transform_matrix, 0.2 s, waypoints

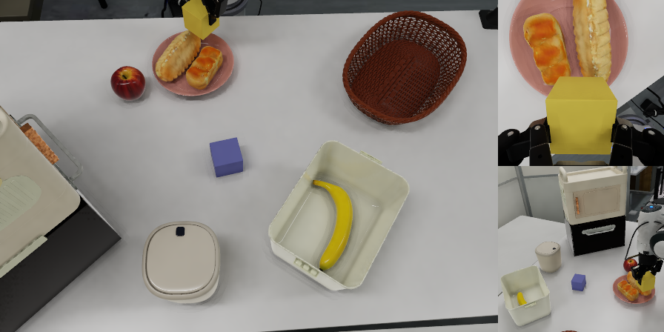R 345 -20 127, -1 -2 -100, -61 -79 3, 58. Camera 1068 88 858, -42 1 -91, -2 100 2
matrix: 0.788 -0.615 -0.015 0.345 -0.615 -0.788 -0.023 -0.020 0.003 0.027 -1.000 0.127; gripper: 0.058

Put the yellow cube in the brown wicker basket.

matrix: 0.798 -0.603 -0.006 0.359 -0.603 -0.798 0.000 0.029 -0.005 0.003 -1.000 0.130; gripper: 0.017
